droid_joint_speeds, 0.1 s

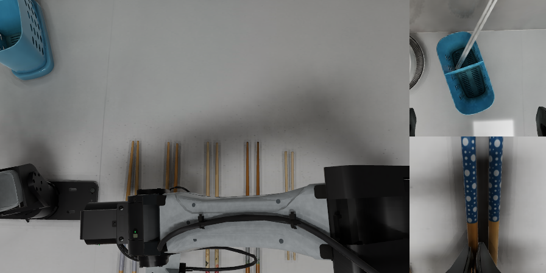R joints 94 118 84 -57 0 -86, -24 67 17, 0 -1 -100, 1 100 -1, 6. L joints 12 78 98 -84 6 12, 278 352 294, 45 -2 -89, -2 -100 1, 98. Camera -2 6 712, 18 1 -98, 2 -100 -1

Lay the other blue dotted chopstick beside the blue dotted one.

[0.00, 0.00, 0.00, 0.00, 0.00, 0.00, 0.97, 0.00, 0.00, 0.00, 0.00, 0.00, 0.00, 0.00]
